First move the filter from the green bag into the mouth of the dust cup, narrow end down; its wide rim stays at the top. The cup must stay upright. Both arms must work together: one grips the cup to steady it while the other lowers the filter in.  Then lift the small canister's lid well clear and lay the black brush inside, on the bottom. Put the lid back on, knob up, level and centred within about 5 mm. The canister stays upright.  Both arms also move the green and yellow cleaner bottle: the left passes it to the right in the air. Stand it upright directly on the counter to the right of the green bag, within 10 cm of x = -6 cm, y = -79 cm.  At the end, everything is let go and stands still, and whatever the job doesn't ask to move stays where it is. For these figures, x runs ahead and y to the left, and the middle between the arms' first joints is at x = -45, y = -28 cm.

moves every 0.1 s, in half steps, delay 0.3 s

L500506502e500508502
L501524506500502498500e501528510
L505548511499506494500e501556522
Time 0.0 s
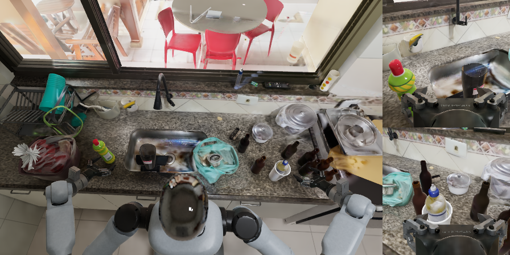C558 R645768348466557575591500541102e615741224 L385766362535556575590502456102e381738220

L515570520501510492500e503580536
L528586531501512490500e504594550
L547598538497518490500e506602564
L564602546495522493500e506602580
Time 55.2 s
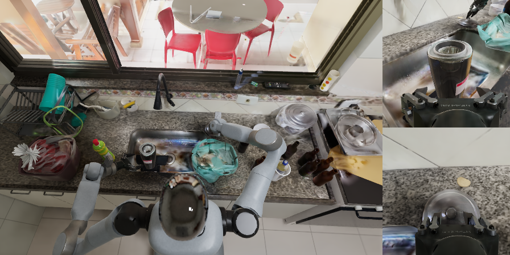C558 R541815448505585553600501490046e589702352 L417808381564559550566494425101e368758253

R499512506
R501508508
R499504504
R498504500
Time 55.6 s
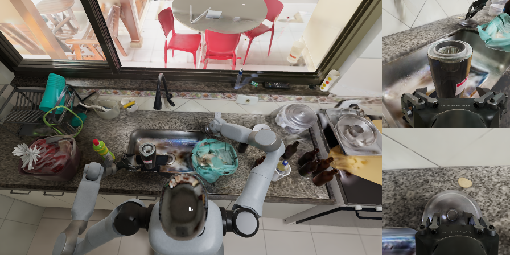C558 R541817450505585553600500490046e589705353 L417808381563559550566494425101e368758253

R498504498
R498504498
R498504498
R498504498
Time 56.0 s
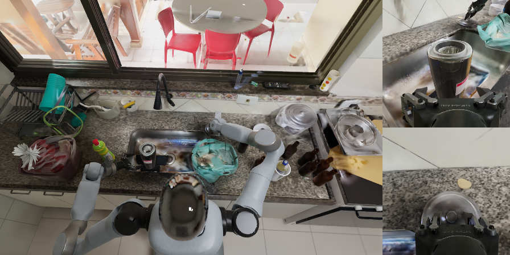C558 R541818451505585553599501490046e589706353 L417808381564559550566494425101e368758253

R498504498
R498502498
R498502498
R498502498
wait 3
R499502496500500500461
R499502496500500500461
R501504496498500498471
R501506494498500498487
R503494494498500500487e511506495
R507482493498500500487e517502492
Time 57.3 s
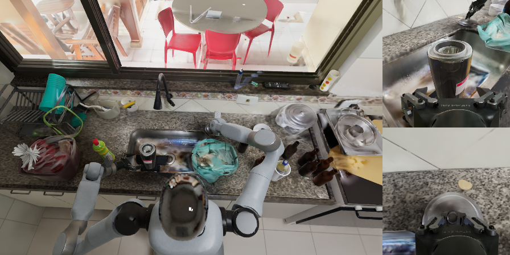C558 R541817451505584554599501490021e589706353 L417808381564559550566494425101e368758253

R522460497500502500490
R535436506502504500490
R560414513504506501490
R576408513506508501490
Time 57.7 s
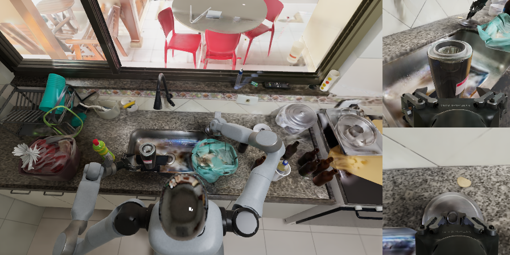C558 R542817449505586551600500490021e591706352 L417808381564559550566494425101e368758253

R592412509506510501490
R597420504504508501490
R591436503504508499490e551482453
R579448504504508499490
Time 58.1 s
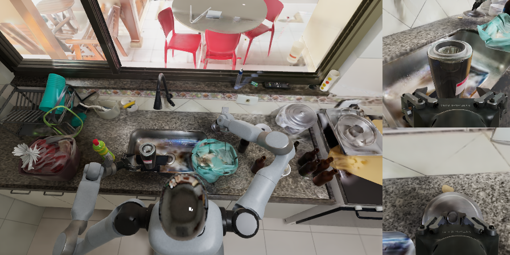C558 R554804448507586551599500487021e599700346 L417808381564559550566494425101e368758253

R557460503504506501490
R563466504504506501490
R570474499504506499490
R555478501504506499490
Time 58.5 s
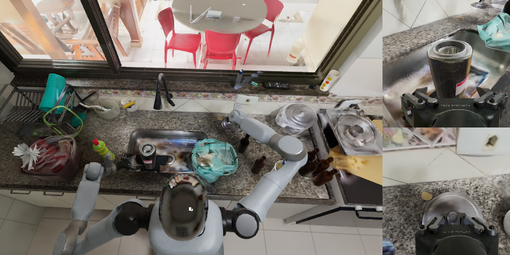C558 R570795447510586551598500482021e608697338 L417808381564559550566494425101e368758253

R555482501504506501490
R564486498504504501490
R554488499504506499490e512486480
R553486501504506499490e508482483
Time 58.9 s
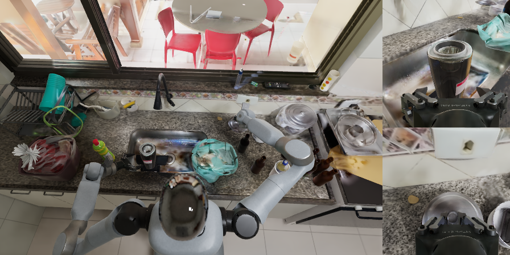C558 R581793446511586550598500479021e612696332 L417808381564559550566494425101e368758253

R561484500504504499490
R578488494504508499490
R578490492504508499490
R565490490504506499490
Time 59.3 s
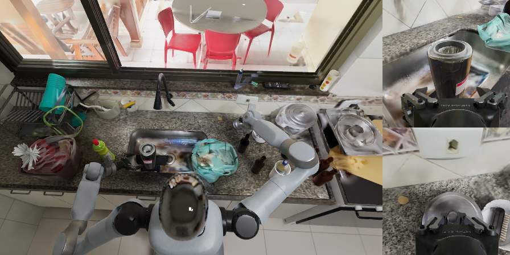C558 R591794444511586550597500477021e615695328 L417808381564559550566494425101e368758253

R565492488504506499490e513488474
R561494486504506499490e511484474
R561494486504506499490
R538490495
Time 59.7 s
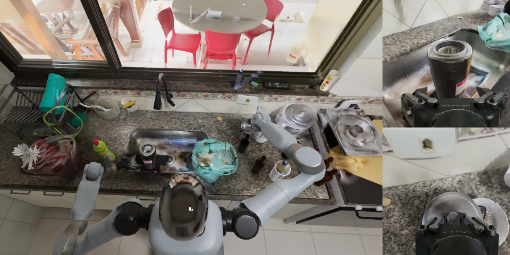C558 R604795440514586550596500473021e620696323 L417808381564559550566494425101e368758253

R534494498
R534494500504502499490
R542496495e503488490
R526492501e496484497
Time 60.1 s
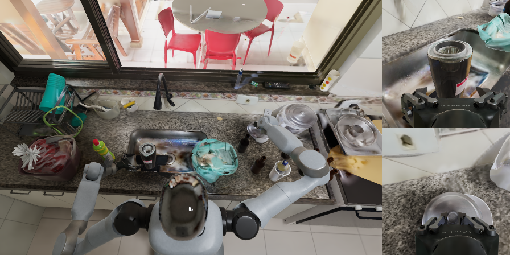C558 R613797437515586549596500471021e622694319 L417808381564559550566494425101e368758253

R521490505
R517490508
R521492505
R521492505
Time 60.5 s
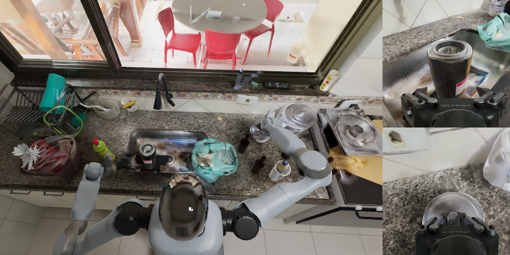C558 R618799434515586549596500470021e622694317 L417808381564559550566494425101e368758253

R519494504e496488501
R515492506e492484503
R513488508
R511486511
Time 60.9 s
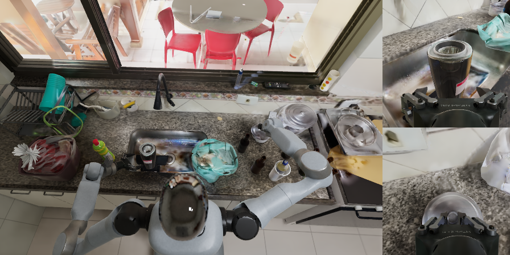C558 R620800434515586549596501471021e623694317 L417808381564559550566494425101e368758253

R513490508
R511488509
R509488509
R507488509
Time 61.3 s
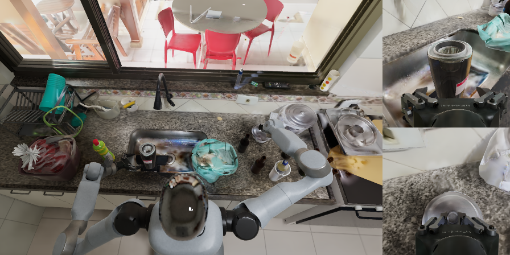C558 R621801433515586549596500471021e622692317 L417808381564559550566494425101e368758253

R507488509
R507488509
R507488509
R505490507
R503490506
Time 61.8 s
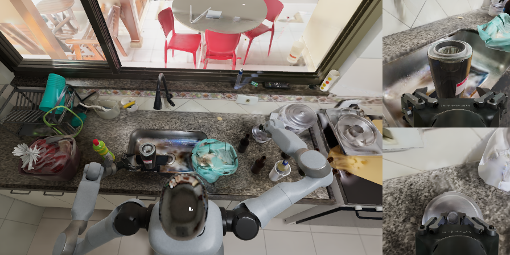C558 R622801433515586549596500470021e622692317 L417808381564559550566494425101e368758253

R501494504
hold
hold
hold
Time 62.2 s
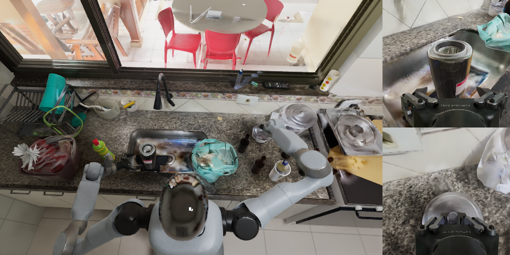C558 R623800434515585550595500470021e622692317 L417808381564559550566494425101e368758253

R500500502
R501502506
R501508506
R499512504
R498512502e488492516
R498510502e488490516
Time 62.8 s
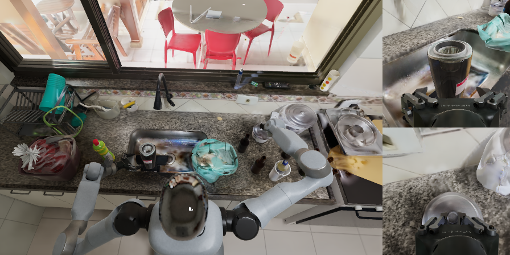C558 R623799435515585551595501470021e622692317 L417808381564559550566494425101e368758253

R500508500
R500506500
R498504498
R498504498
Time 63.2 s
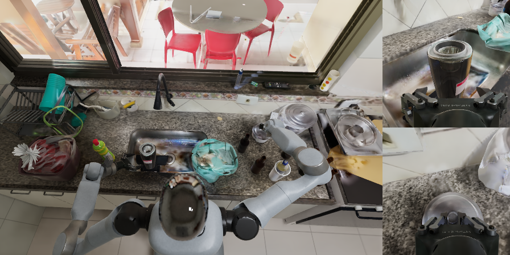C558 R623801436515585551595501470021e620692319 L417808381564559550566494425101e368758253

R498504498
R498504498
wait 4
R500500500500502500540
R500498500500502500540
R500486500500500500540 L497494492
R498474500500500500540 L494488483500496500500
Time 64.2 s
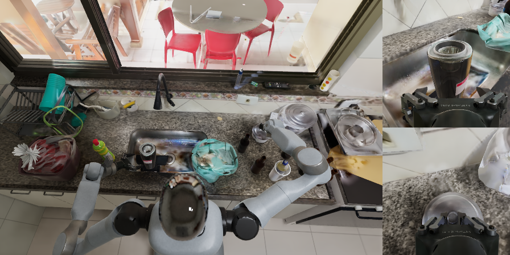C558 R623802436516585551595501470024e620691320 L417808381564559550566494425101e368758253

R500466500500500500540 L493484477
R500470500500500500532e493476495 L495484478500496500500e504482469
R502470498500502500517e491472495 L493484479500494500500e502478469
R500468498500500500506 L493486477
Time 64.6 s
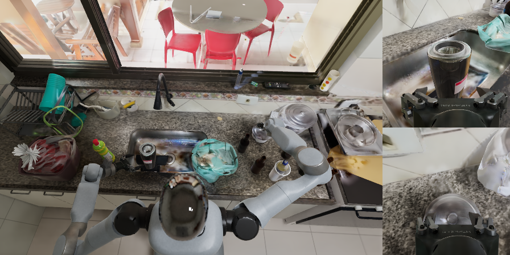C558 R623799436516585550595500470077e620690319 L416806379563558551567494426101e369758251

R498466498 L495484476500496500500
R500466498 L495484476500494500500
R501468496 L495484474
R501468496e491472493 L495484476500496500500e508478469
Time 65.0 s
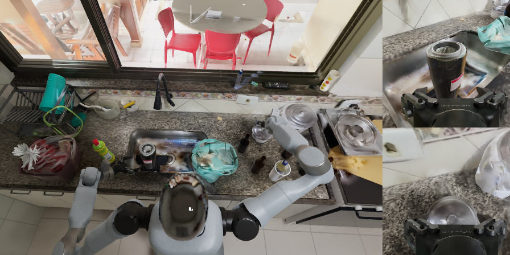C558 R623793435516585550595500470101e619686318 L414803375561558554569494428101e370755245

R499468496e487470494 L493484477500494502500e506474469
R500468498 L493486477
R498470498 L495484478500496500500
R498470496 L493484479500496500500
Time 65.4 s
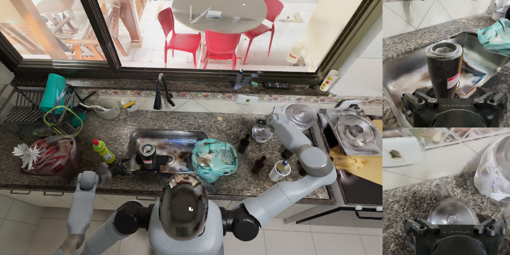C558 R623787435515585550595501470101e619683316 L413800370559558556572493431101e373754238

R500466498 L495484476500496500500
R499466496e489472491 L495484476500494500500e510472468
R499468496e487470494 L495484476e508466469
R500468498 L493484475500496500500
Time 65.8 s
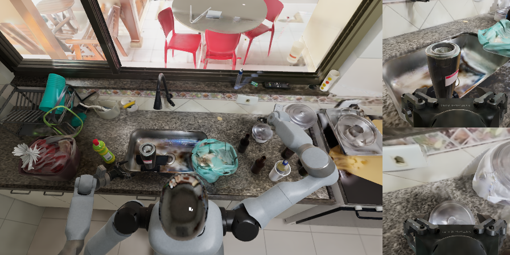C558 R622781434515585550595500470101e618679314 L411797366557559558574494433101e376751233

R498468496 L493484477500496500500
R499470496 L495484478500496500500
R498468498 L495484478500496500500e513472472
R499468496e487476494 L493484477500494500500e512466470
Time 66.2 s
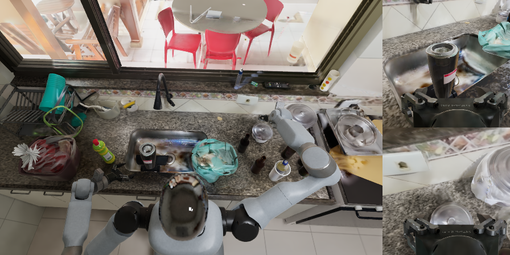C558 R622776434515585550595501470101e616675313 L410794361555558560577494436101e378747227

R499466496e485472492 L491486477
R499470496 L493486479500496500500
R500484498 L498492488
R500494500 L501496496e501488494
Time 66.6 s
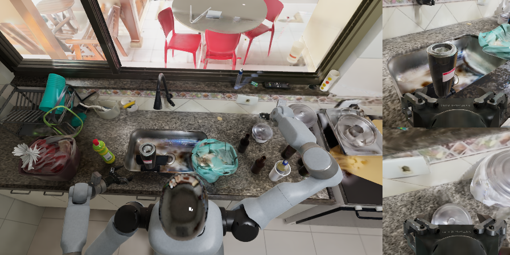C558 R622770433515585550595501470101e615672311 L408791357553559562579493439101e382743221

Le496490499
hold
hold
hold
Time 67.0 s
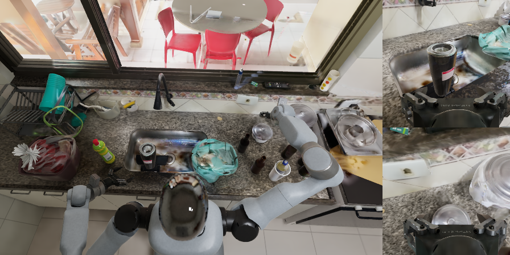C558 R622767433515585550595501470101e614670310 L408790355552558562580493440101e384741219

L474502515502494502500e495500505
L404508552508476501500e482500516
L321516585514456500500e468498530
L265524590514444500500e462498537
L265522570510446503500e464498537
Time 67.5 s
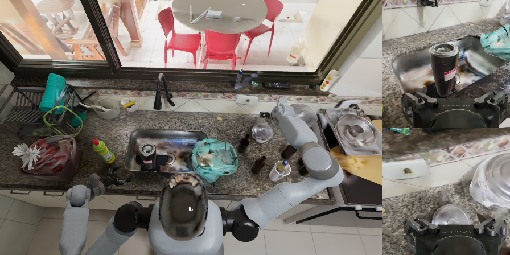C558 R622767433515585550595501470101e614670310 L403789358549557565582495443101e382741220

L329516538506462501500e477500527
L423510512502484500500e491500511
L480508501
hold
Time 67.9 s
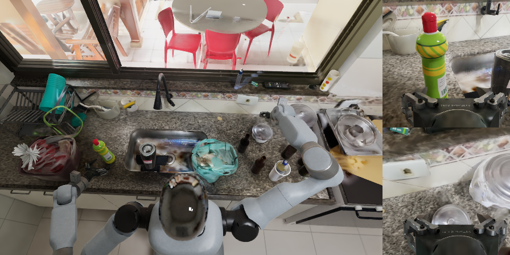C558 R622767433515585550595501470101e614670310 L363792374523550583596500473101e376740226

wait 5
L503504508
L504510516
L505514522
L503516522
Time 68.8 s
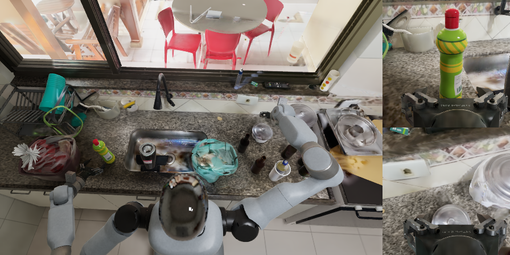C558 R622767433515585550595501470101e614670310 L357793375520550584597500477101e375741228

L503516524
L503512520
L502512518
L502512518
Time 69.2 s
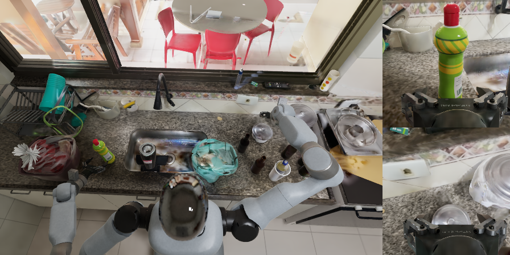C558 R622767433515585550595501470101e614670310 L358796379520550584597500477101e373742231

L503512520
L502510518
L502510516
L501506508
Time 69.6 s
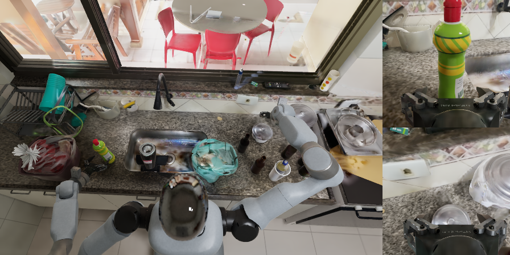C558 R622767433515585550595501470101e614670310 L359798383520550584597500477101e371743234

L501504508
L499506510
L502506512
L499506510
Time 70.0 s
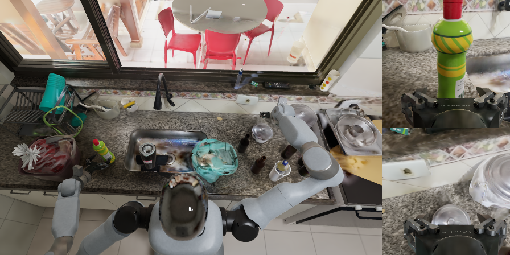C558 R622767433515585550595501470101e614670310 L360800385520550584597500477101e370744236

L501506510
L501506508
L501504508
L499504508
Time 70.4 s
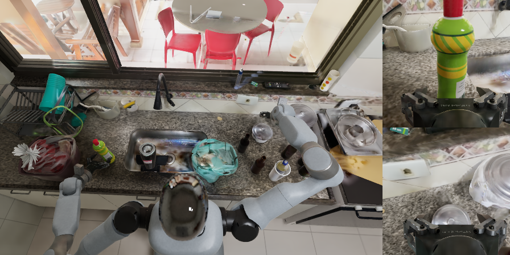C558 R622767433515585550595501470101e614670310 L360801387520550584597500477101e369744238

L499504508
L499504506
L501504508
L501504508
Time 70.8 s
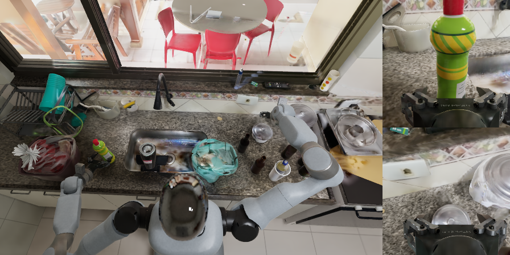C558 R622767433515585550595501470101e614670310 L361802389520550584597500477101e368744239

L501504508
L499504508
L499504508
L499504504
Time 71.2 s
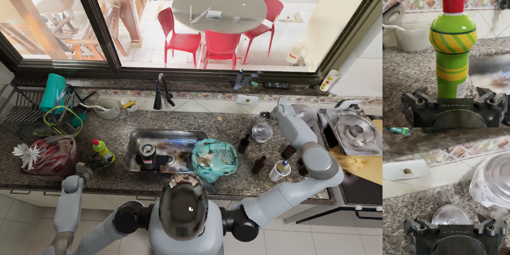C558 R622767433515585550595501470101e614670310 L361803390520550584597500477101e367745241

hold
hold
hold
hold
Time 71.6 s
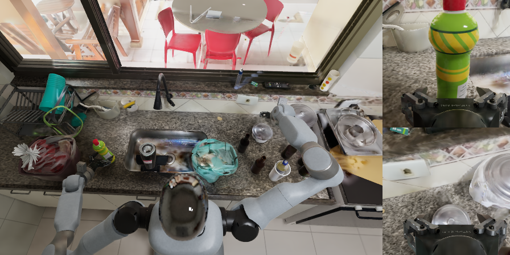C558 R622767433515585550595501470101e614670310 L361804391520550584597500477101e367745242

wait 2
L500500500500500500460
L500500500500500500460
L500500500500500500460
L500500498500500500467
L500500498500500500479
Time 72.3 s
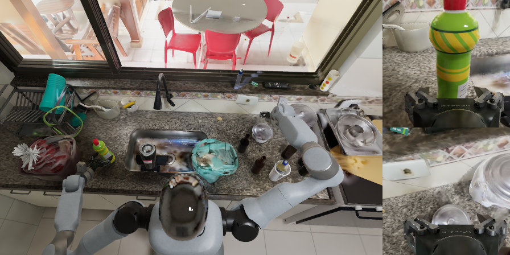C558 R622767433515585550595501470101e614670310 L361804391520550584597500477084e367745242

L500500498500500500483
L502488498500500500483
L502478498500500500483
L506466501
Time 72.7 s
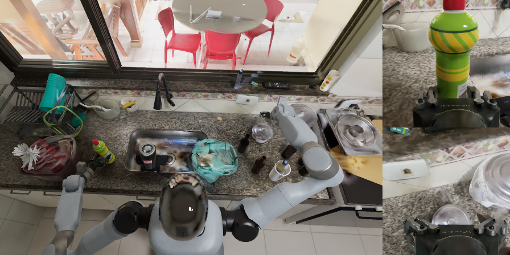C558 R622767433515585550595501470101e614670310 L361804391520550584597500477060e367745241

L509468505
L511470505
L512468502
L514462502
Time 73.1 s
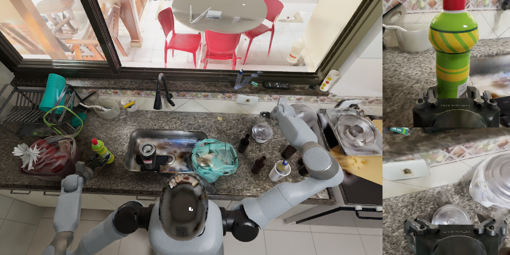C558 R622767433515585550595501470101e614670310 L361801391519551584597500478059e367744240

L514462502
L514462502
L514462502
L514462502
